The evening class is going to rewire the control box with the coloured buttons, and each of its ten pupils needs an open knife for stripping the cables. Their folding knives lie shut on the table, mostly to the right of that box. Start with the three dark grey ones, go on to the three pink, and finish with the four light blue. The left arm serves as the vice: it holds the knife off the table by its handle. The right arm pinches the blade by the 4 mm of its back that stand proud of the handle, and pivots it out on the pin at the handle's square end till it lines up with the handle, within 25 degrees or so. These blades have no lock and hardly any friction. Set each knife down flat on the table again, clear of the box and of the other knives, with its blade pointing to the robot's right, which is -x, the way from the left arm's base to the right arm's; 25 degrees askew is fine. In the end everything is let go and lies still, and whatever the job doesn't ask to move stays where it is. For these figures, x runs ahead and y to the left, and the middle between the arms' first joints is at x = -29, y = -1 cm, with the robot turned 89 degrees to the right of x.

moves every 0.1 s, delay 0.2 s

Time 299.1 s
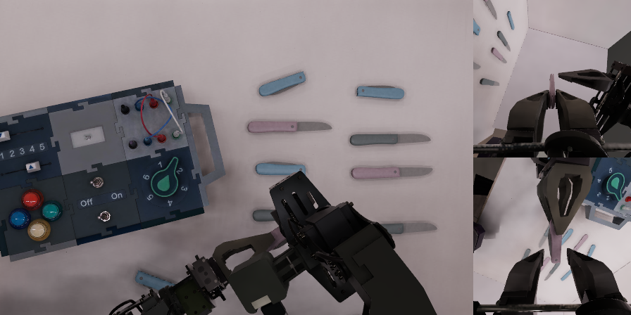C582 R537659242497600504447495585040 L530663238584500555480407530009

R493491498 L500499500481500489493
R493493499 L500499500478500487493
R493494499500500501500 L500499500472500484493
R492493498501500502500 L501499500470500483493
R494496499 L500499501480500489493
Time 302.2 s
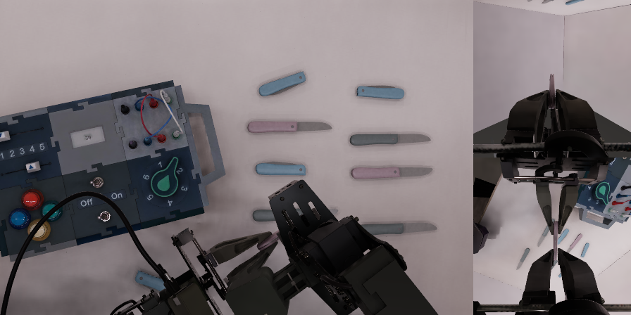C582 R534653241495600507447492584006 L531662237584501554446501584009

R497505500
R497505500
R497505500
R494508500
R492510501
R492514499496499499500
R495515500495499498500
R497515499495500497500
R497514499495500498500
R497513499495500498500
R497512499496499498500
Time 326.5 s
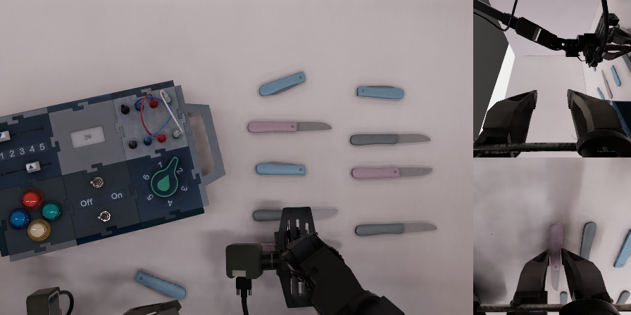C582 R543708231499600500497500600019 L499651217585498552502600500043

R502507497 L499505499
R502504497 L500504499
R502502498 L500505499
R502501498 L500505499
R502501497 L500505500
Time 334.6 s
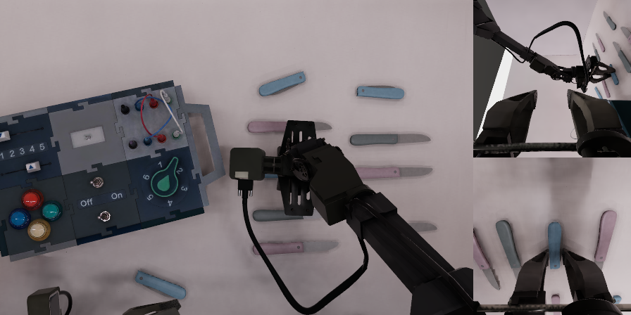C582 R545711265499600500504500600023 L499652217585500552501600499043

R503478501
R501464501501495500490
R499454500502490501490
R499460500502490501490
R497460498502491501490 L510503506
R495458495501490501490 L520506512
R493455494502489501490 L526507515
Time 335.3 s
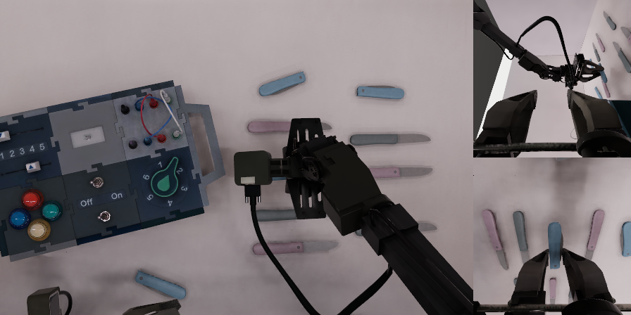C582 R545699264499600499495501600022 L499652217585500552501600499043

R492457492502489501490 L531510517
R491457492502489501490 L534512519
R491459489502489501490 L536514521
R493468494502492501490 L526509515
R491468491502492501490 L524511514
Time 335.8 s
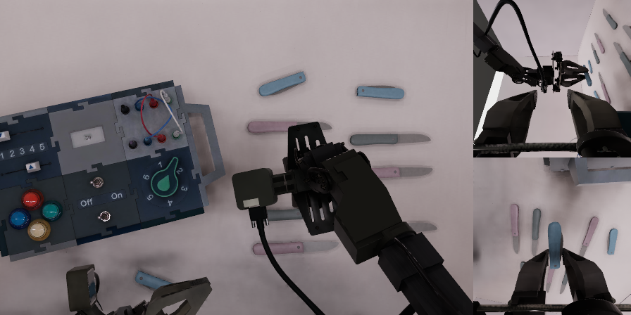C582 R543684259499600498480502598022 L510657224585501552500600499043

R489464487502490501490 L526513514
R488463485503489502490 L526513514
R487468485502488502490 L517507509
R489475485502490501490 L509502505
R490481486501491501490 L504498503
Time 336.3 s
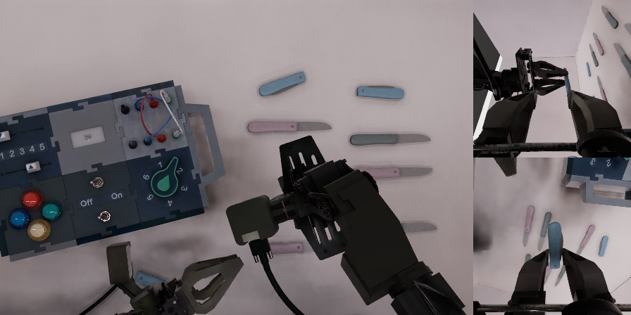C582 R539672252499600498466502594022 L520663230585501552500600499043

R492484488501492501490 L503497502
R496490492500495501490 L503497502
R496492492501495501490 L503497501
R497494492501494501490 L503496501
R496494491501494501490 L503496502
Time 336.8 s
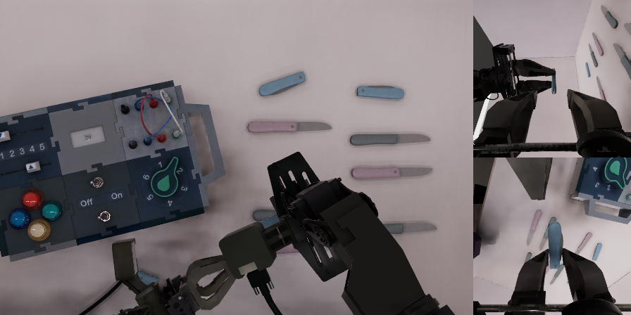C582 R536666247499600498456501590022 L521664231585501552500600499043

R496495492500494500490 L502497502
R495495492500494500490 L502496502
R495495492500494501490 L503496501
R498495494501495501490 L503496501
R499496497 L503496501
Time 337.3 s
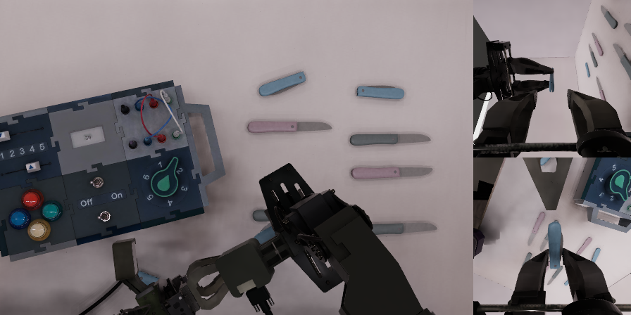C582 R534665243499600498449501586022 L521664231585501552500600499043

R500497499 L502496502
R500497499 L502496502
R500497499 L502496502
R500497499 L502496501
R500497500 L503496501
R500497500 L502496501
R500497500 L502496502
R500497500 L502497502
R500497499 L502496501
R500497499 L502496501
R500497500 L502497501
R500497500 L502496502
R500497500 L502496502
R501497500 L502497502
R500497500 L503497501
R500497500 L502496501
R500497500 L503496501
R500497500 L502496502
R500497500 L502497502
R500497500 L502496502
R500497500 L502496501
R500497500 L503496501
R500497500 L502496502
R500497500 L502496502
R500497501 L506496504
R499498502502500501490 L510495505
R498498502 L517495509
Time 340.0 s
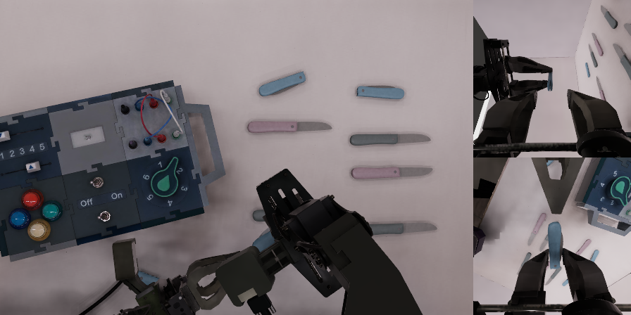C582 R534664242499600498447501585022 L521664231585501552500600499044

R499498501 L522496513
R500498501 L522496513
R500499500 L519496511
L514496508500500499487
L510496505500500499487
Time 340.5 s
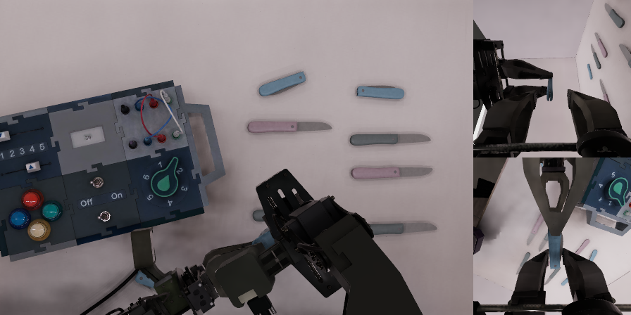C582 R534664242498600499446499584022 L527664235585501552500600499044

L506496504500500499462
L504495503500500499468
L503495502500500499482
L502498501500500500493
L503498501500500499493
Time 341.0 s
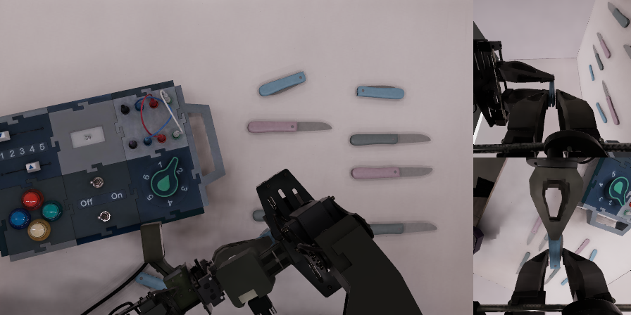C582 R534664242498600500446499584022 L530663237586501552500600499008

L503498501500500499493
R500499500500500501519 L502498502
R499499500500500500519 L502499501
R500500500500500500516 L502499501
L502497502
L502496502
L502496502
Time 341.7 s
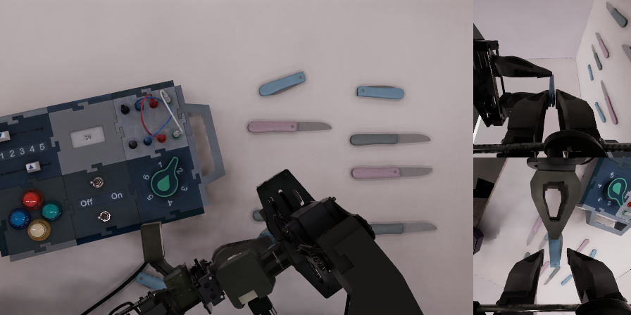C582 R534663242498600500447499585040 L530664237585501552499600499008

L503495501
R500494500501500501500 L503496501520500510493
R500487500503500501500 L503496501539500521493
R499481498504500502500 L502495501546500525493
R498480498504500502500 L503495501542501523493
R498481498504500502500 L503495501535501519493
R497484499504500502500 L503495501535501518493
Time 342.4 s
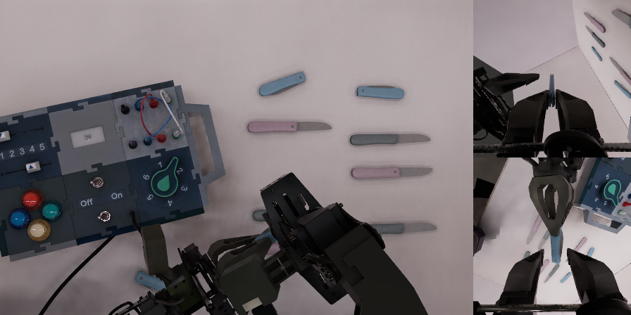C582 R534659241496600503447496584040 L530664237585502553473587540008

R498486499504500501500 L502495501535500518493
R498488499503500501500 L503494501534500517493
R498492500 L503494501520500510493
R498498502500500500468 L502495501527500514493
R499504502499501499468 L503495501541501522493
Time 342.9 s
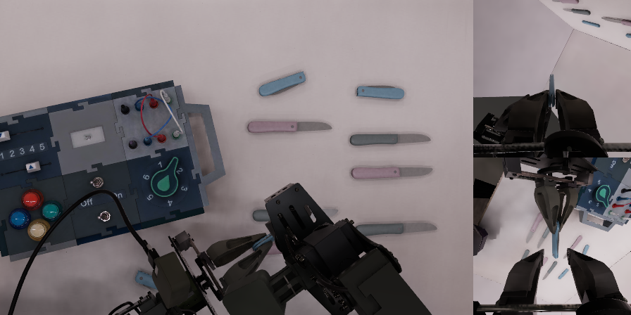C582 R533654240494600507446491584040 L530665237585503553451543576008

R499506502498500499480 L503494501531501516493
R499507502 L503495502513500505493
R499505502 L502494501
R499504502 L503494502
R499503501 L503494502
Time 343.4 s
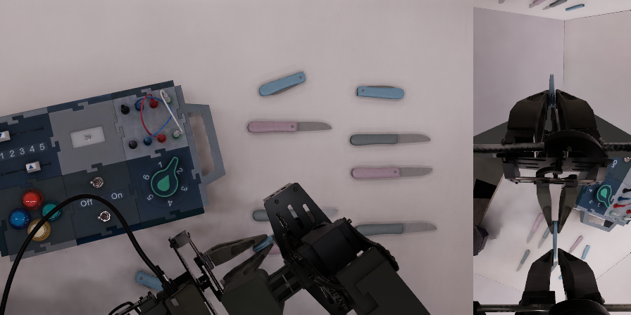C582 R533655240495600506446492584006 L530665237584503554446501584008

R500503501 L503494502
R500503501 L502495501
R499502501 L503494502
R499502501 L503494502
R500502501 L503494502
R500503501 L503494502
R500502501 L503494502
R500502501 L503494502
R499502501 L503494502
R500503501 L502495500
R500502501 L501497501
R499502501 L501497501
R499502501 L501496501
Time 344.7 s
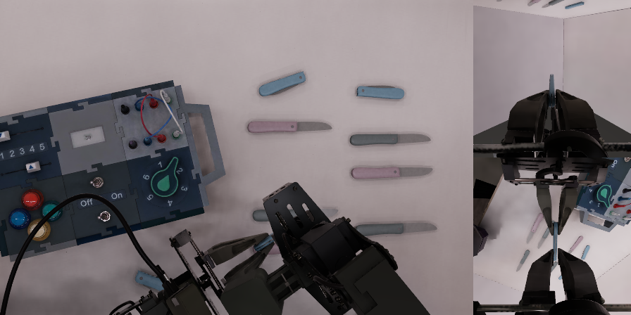C582 R533655240495600506446492584006 L530664237584502554446501584008

R500503501 L500498500
R500503501 L500498501
R500502501 L500497500
R500503501 L500497500
R499502501 L500498500
R499502501 L500497500
R499502501 L500497500
R500503501 L500497500
R500503501 L501497500
R500502501 L500498500
R500503501
R500502501
R500502501
R498505502
R497508502498500499500
R497511502497500498500
R498512502497500498500
R498509502497500498500
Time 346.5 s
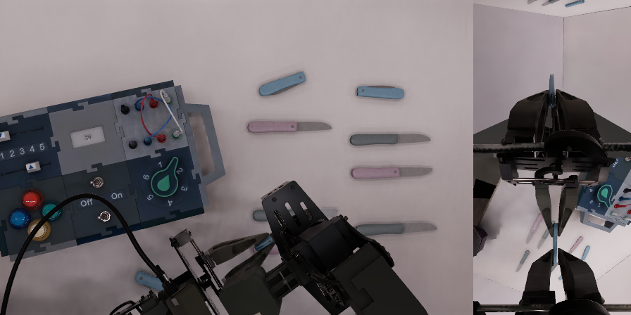C582 R533656240495600505446493584006 L530664237584501554446501584008

R499509501497500498500
R499509502497500498500
R499507502
R499507502
R500508501498500499500
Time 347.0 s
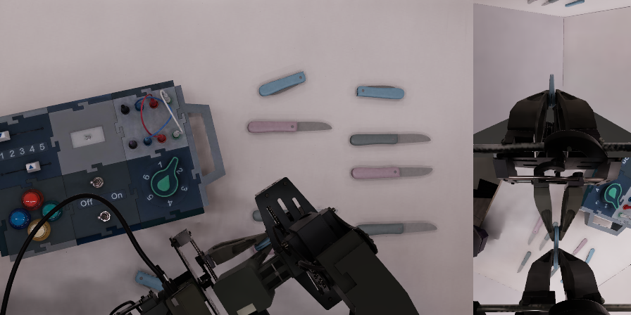C582 R533660240498600501446498584006 L530664237584501554446501584008

R500508501498501498494
R500507500498500499495
R501506500 L501498500
R501506500 L501498500
R501506499 L501498500
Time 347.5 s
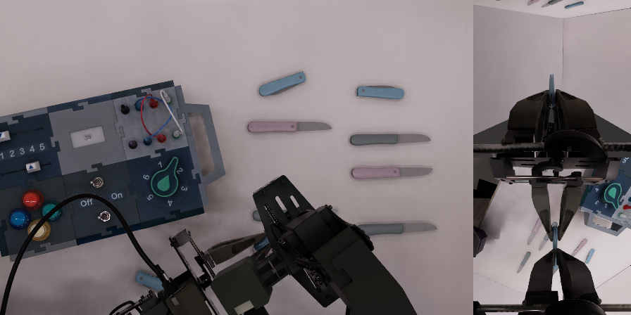C582 R532660241498600501446498584002 L530664237584502554446501584008

R500505499
R500505499
R501505499
R501506500 L501498500
R501506499 L501498500
R501505500
R500505499
R501506499 L501498500
R500501500499501500508 L501498500
R501497499500501500500 L501498500
R503493501502500501500
R504489503503500502500
R508487505504500503500
R511485507505500503500 L500504500
R514487509505501502500 L499507499498500503493
R517489510505501501500 L498508499498500503493
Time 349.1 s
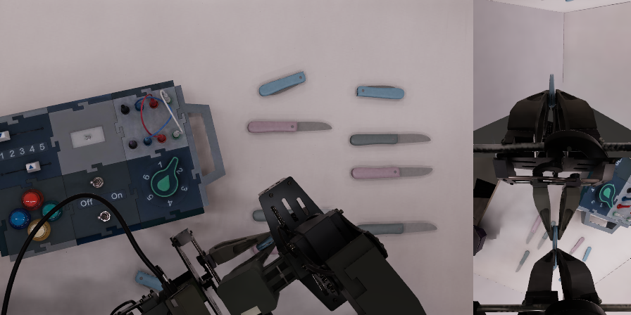C582 R533657241495600504446494584002 L531662237584498554446501584008

R514494508503501500516 L498507499
R511498506502502499516 L498507499
R506501504500501499510 L498506499
R503501502 L498506499
R503501502 L498506499
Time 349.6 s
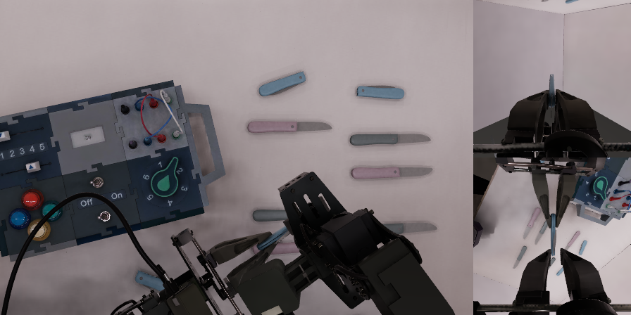C582 R537653244493599509447489584016 L531662237584500554446501584008

R503501502 L498506499
R502501502 L498506499
R499504500499501500500 L498505499
R496507498498500499500 L498505499
R493510495496500499500 L499504499
R492511495496500498500 L499503500
R492511495496500498500 L499503499
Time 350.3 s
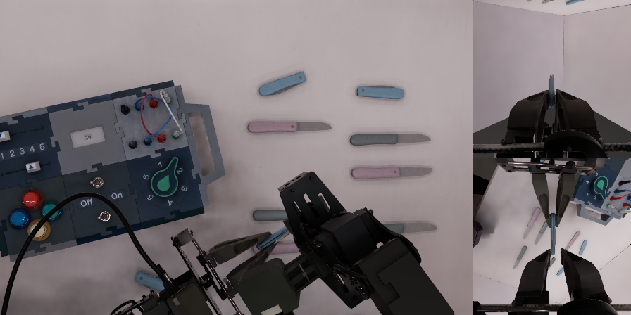C582 R537653243494599509447489584017 L531663237584501554446501584008

R494509496497500498500 L499503499
R496507497 L499503499
R496508497498500499500 L499503499
R495509497497500498500 L499502500
R497508497497500498500 L499503500
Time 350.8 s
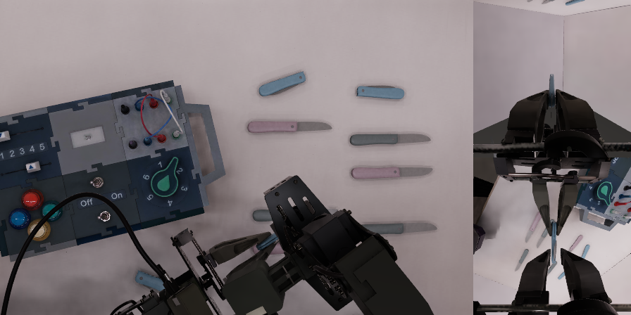C582 R534656242495600506446493584017 L531663237584501554446501584008

R498506498498500499495 L500503499
R500504500499501500495 L499503500
R500504500499501499495 L499502499
R500504499499501499495 L499503499
R500504499499500499495 L499503499
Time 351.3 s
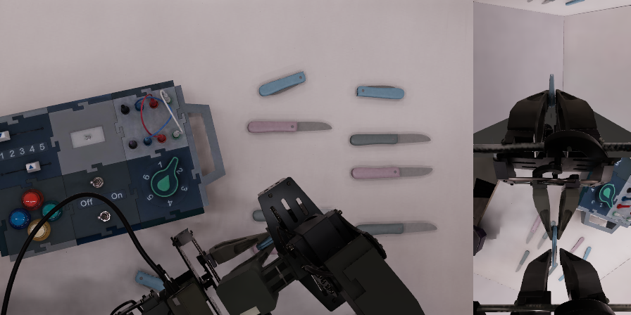C582 R533657241496600504446494584013 L531663237584501554446501584008

R500503499 L499503500
R500503500 L499501501
R501503500 L499501500
R501503500 L499502500
R501503500
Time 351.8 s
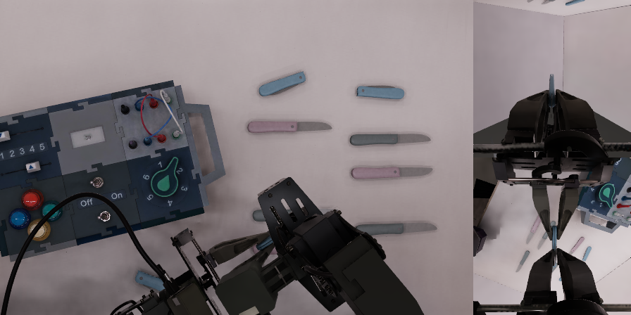C582 R533657241496600504446494584004 L531663237584501554446501584008

R500503499499500500496
R501503500
R501503500 L499502500
R500503500
R500503500
R500502500499500499508
R501503500
R501503500
hold
hold
R501502501
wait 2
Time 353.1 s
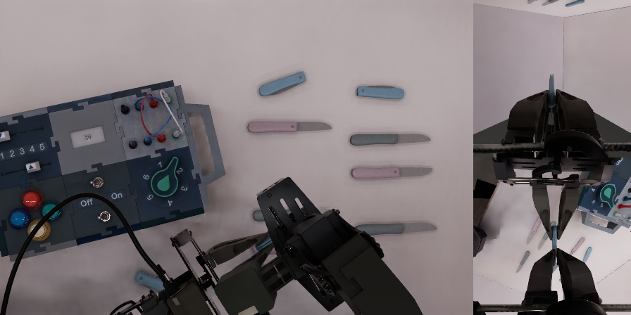C582 R532658241496600504446495584003 L531663237584502554446501584008

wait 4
R503496502501500501500
R506492504503500502500
R512488508504500502500
R519485512506501502500
R526487516506501501508
R531491519505502500500
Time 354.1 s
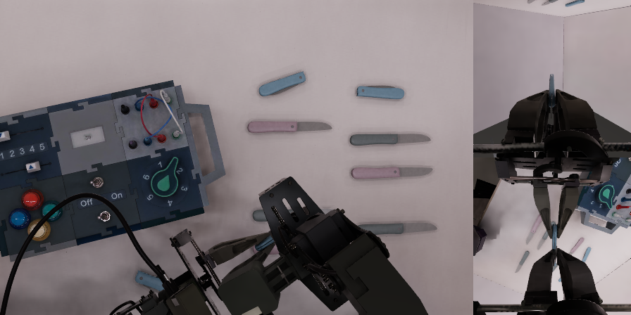C582 R533657241495600504445494584003 L530663237584501554446501584008

R533498519503502499500
R532503518502502498508
R529510516500502498500
R524514514498501498500 L500498500
R518520509496500498500 L501498500
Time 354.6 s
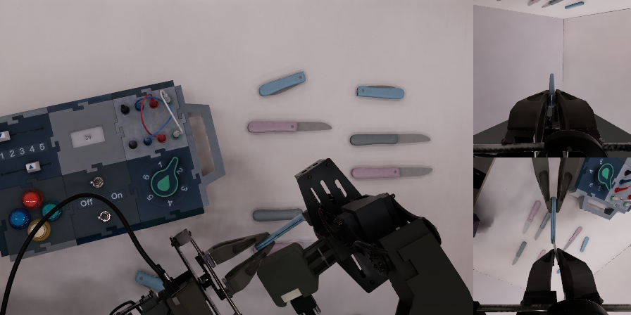C582 R544655248495600508446490584004 L530664237584502554446501584008

R513523507494500498500
R507516503496500499500
R503514501496500499500
R501514500496500499500
R501516500496500499500
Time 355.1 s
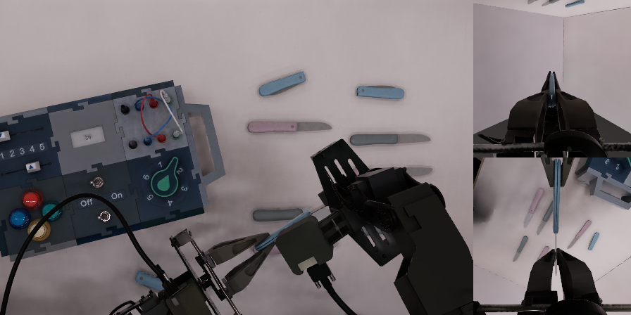C582 R550663252499600502446497584003 L530664237584502554446501584008

R501510501
R500508500498500500500
R499508498
R498509497497500500500
R498509497
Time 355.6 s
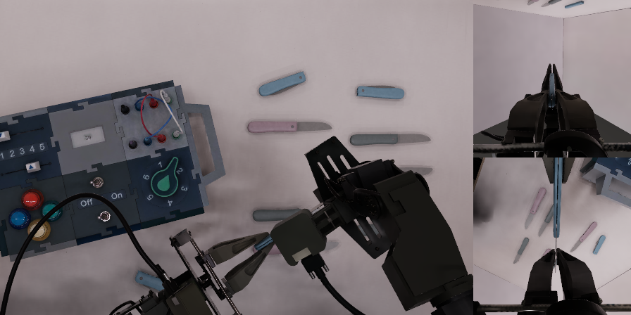C582 R550668252500600498446502584003 L530664237584502554446501584008

R497507497498500500500 L500498500
R496506497498500500500
R497506497
R496504497499500500528
R497502497499500500528
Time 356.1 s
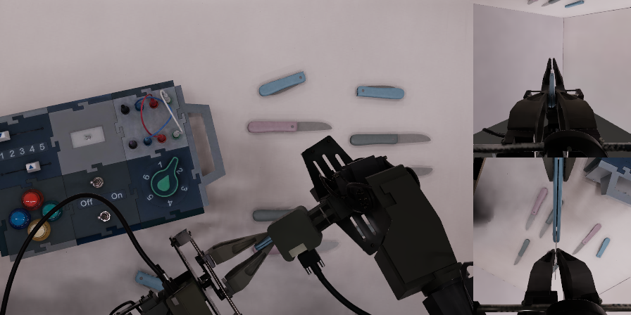C582 R550671252502600495446505584003 L530664237584502554446501584008

R497501498499499500517
R497500497
R497499498
R496499499
R497499499
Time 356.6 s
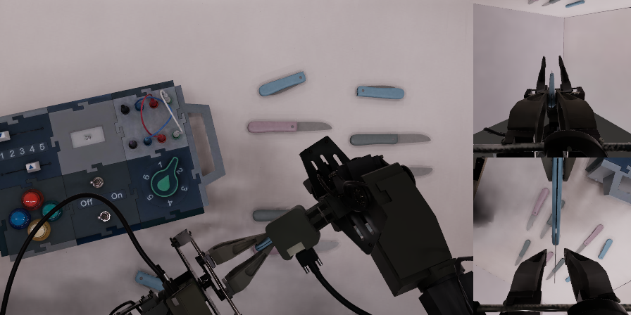C582 R550672252502600494446507584030 L530664237584502554446501584008

R497499499
R497499499
R497499499
R497499499
R497499499
R497499499
R497499499
R498499499
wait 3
R497489499503501502517
R495478498506501502517
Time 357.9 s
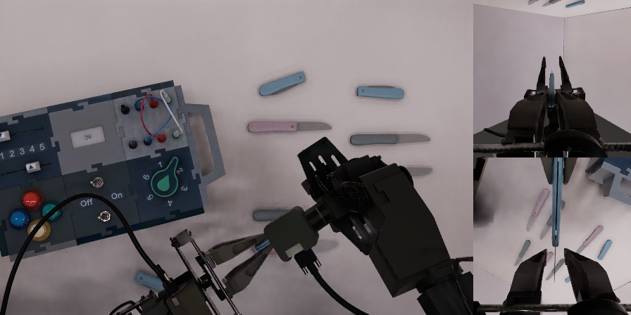C582 R550672251502600493446507584030 L530664237584502554446501584008

R487470493507500503510 L500500500518500510493
R480468489507500503500 L500500500536500520493
R483476490505500502500 L500500500531500518493
R481486489503501501500 L500501500531500518493
R481493489 L500501500533500519493
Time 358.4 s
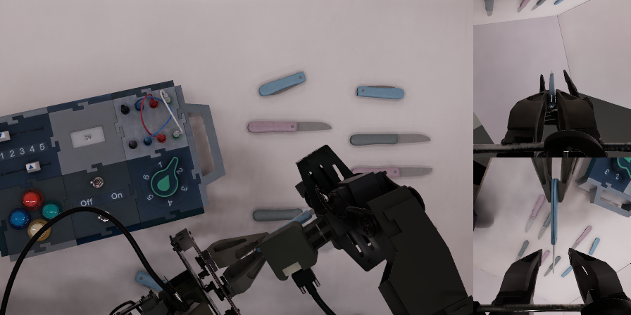C582 R545662249498600501446498584046 L530664237584501554448472581008

R480496488 L500501500533500519493
R484501491499499500500 L501500500531500517493
R489506493498500499500 L500501500528500516493
R493508495 L500501500525500514493
R494509495497500499500 L500501500520500512493
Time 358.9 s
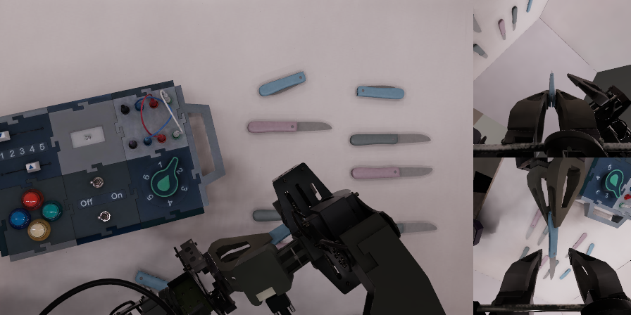C582 R537660244498600502446497584046 L530664237584500555465423554008

R497508496497500499500 L500501500514500509493
R497509496497501498500 L500501500519500511493
R498509497497501498500 L500501500526500515493
R498510497497500498500 L500501500530500517493
R499509498 L500501500522500513493
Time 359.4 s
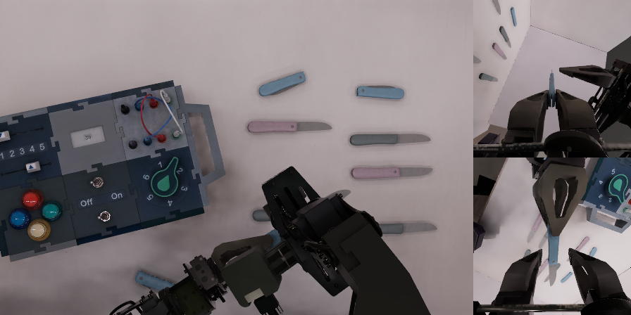C582 R535662243499600499446500584046 L530664237584500555484404524008

R499506499 L500501500511500506493
R500504500 L499501501503500502493
R501503499
R500502499
R500503499 L499501502
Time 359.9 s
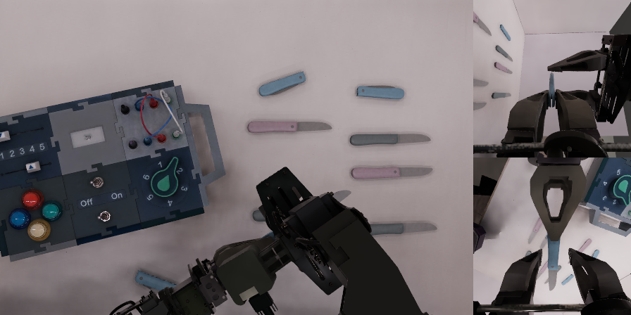C582 R535664242500600498445502584046 L530663237584499554499400500008

R501503499 L499501502
R500502499
R501502499
R500502499
R501503499
R500503499
R501503499
R500502499
R501503499
R501502499
R501503499
R501503499
R501502499
R501503499
R501503499
R501503499
R500502499
R501503499
R501502499
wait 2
R501502499
R501502497501501501488
R502502495502501502488
R502500496502501501460
R501498498501501501465
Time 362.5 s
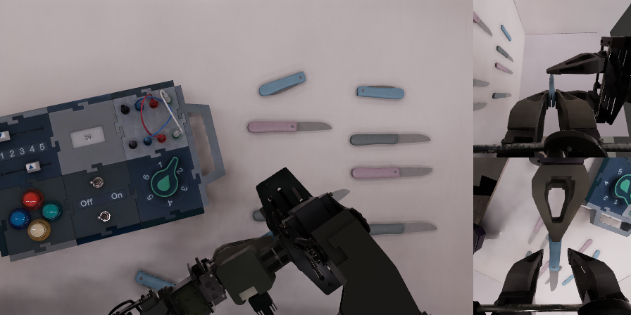C582 R535665242500600498446502584039 L530664238584499554499400500008

R500498499501500501479
R500498500501500501482
R501498499500500500482
R500498499500500500482
L499500500500499500523
L500500500500500500523
L500499500500500500517
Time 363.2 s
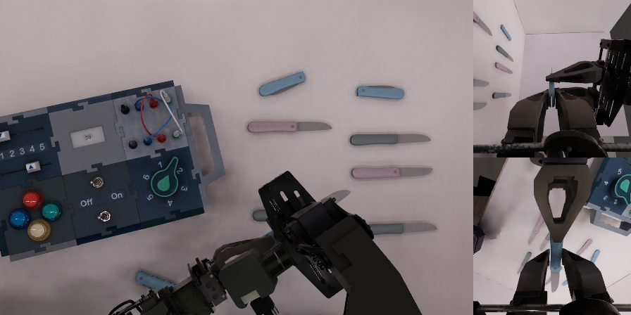C582 R535665242499600499446501584020 L530664238584499554499400500010

hold
R499498500 L501499498
hold
hold
R509500503 L501500498500501500515
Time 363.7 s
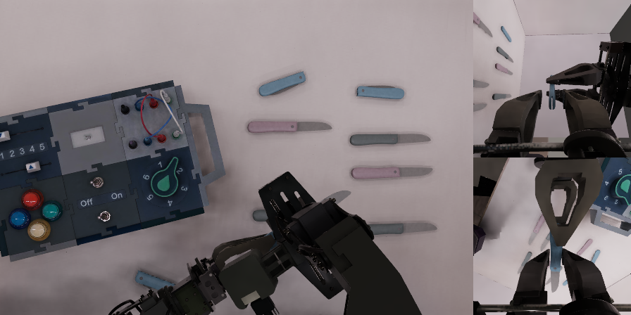C582 R535665241500600499446501584020 L530664238583499555499400500029

R518501506 L501499498500501500515
R528504505 L488501491500501500508
R534507502 L475501484
R533508500 L467501480
R535511495500505500490 L478499485
